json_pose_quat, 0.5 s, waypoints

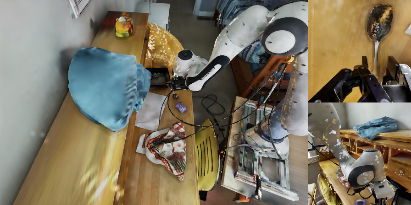R 544 -168 49, 10 -17 -98, 84 54 -1, 33. Camera 407 527 887, 22 -52 -83, -92 -39 0
{"arm": {"position": [0.544, -0.168, 0.049], "rotation": [0.087, 0.477, 0.873, -0.052], "gripper": 0.033}}

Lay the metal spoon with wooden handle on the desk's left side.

{"arm": {"position": [0.551, -0.173, 0.011], "rotation": [0.091, 0.470, 0.876, -0.053]}}
